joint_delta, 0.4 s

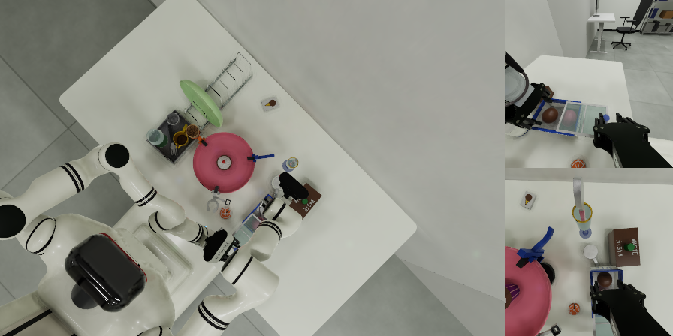R joints 96 92 -46 53 0 41 5, 389 -195 79, -1 0 -100, 1 -100 0, 54. L joints -72 -118 -15 -78 145 -29 -37, 207 -194 78, 9 -63 -77, -99 -14 1, 36. Camera 368 -105 1354, 6 4 -100, 68 -73 1

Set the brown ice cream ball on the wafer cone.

R460537498450499497500501 L500500500500500500500499
